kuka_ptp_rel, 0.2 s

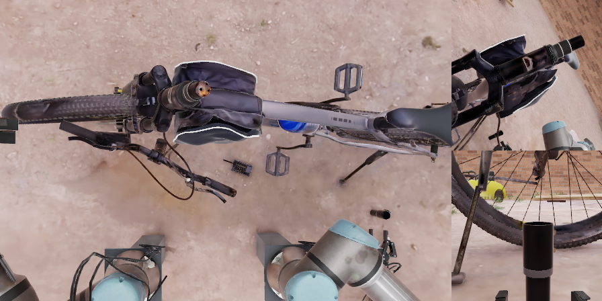R joints -44 4 87 -104 -40 11, 50 -663 65, 98 -9 -15, -9 -100 0, 54. L joints 121 -80 76 -32 -142 269, 376 368 886, -2 -93 -36, -48 -31 82, 54. Camera 299 21 1610, 5 -5 -100, -1 -100 5

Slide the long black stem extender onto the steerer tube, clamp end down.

R: PTP_REL {A1 3.00, A2 0.71, A3 0.75, A4 -3.26, A5 2.84, A6 1.77}
R: GRIP(53.5)
